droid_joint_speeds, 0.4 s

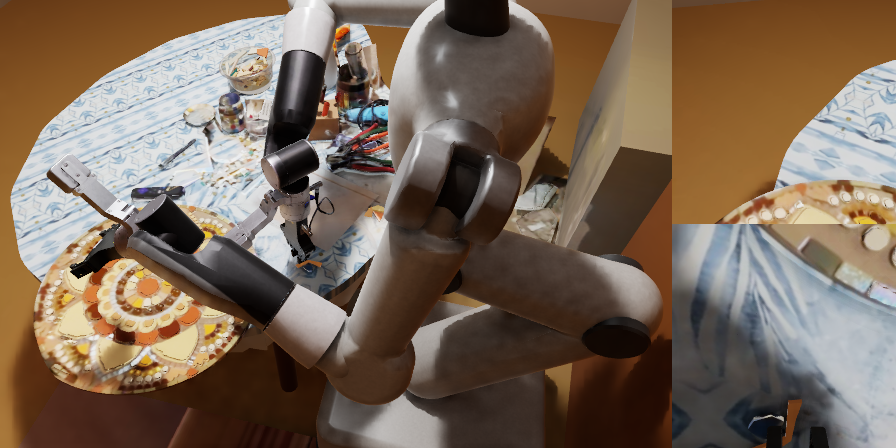R joints 81 6 -114 -96 143 41 -59, 258 43 41, 1 0 -100, 78 -63 1, 15. L joints -16 18 7 -103 -27 61 8, 563 227 184, 79 -11 -60, -14 -99 -1, 69. Camera 15 655 924, 17 -62 -77, -97 -26 0

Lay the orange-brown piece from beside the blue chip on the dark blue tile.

[-0.11, 0.04, 0.09, 0.02, 0.12, -0.17, -0.19, 0.79, 0.00, 0.00, 0.00, 0.00, 0.00, 0.00, 0.00, 0.00]
